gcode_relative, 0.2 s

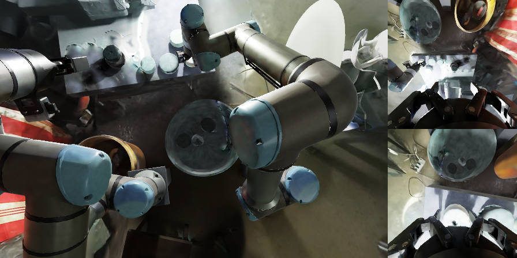R 552 37 485, 1 0 -100, -24 97 -1, 80. L 368 360 902, 49 3 -87, -5 100 0, 87. Camera 132 69 1369, 12 -1 -99, -8 -100 0

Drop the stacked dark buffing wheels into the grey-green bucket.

T1 G91 G1 X-0.1 Y0.6 Z13.0 A0.0 B0.2 C0.0 S87.6
T2 G91 G1 X0.0 Y0.0 Z0.0 A0.0 B0.0 C0.0 S87.5
